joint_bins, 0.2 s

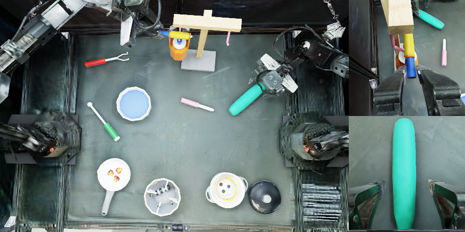R joints -70 0 43 35 62 -131, 188 -284 50, -34 41 -85, 76 66 1, 63. L joints 52 11 -1 -50 59 75, 307 52 240, -8 -79 -61, -100 9 1, 13. Camera -3 -5 843, 11 3 -99, 1 -100 -3

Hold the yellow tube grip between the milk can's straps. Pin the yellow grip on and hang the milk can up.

129 132 129 130 123 125 251 128 129 129 127 127 130 0
